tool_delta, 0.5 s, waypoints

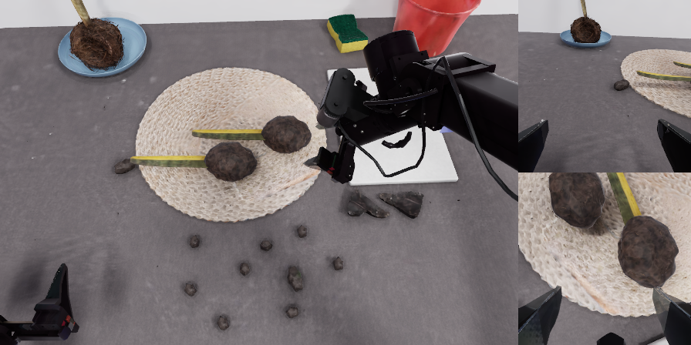R 94 497 369, -54 80 25, 31 -8 95, 74. L -303 489 152, 2 24 97, 100 -6 -1, 92. Camera 602, 0 84 54, 100 0 0

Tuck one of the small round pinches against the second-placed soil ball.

R423384469488496528467 L500500500
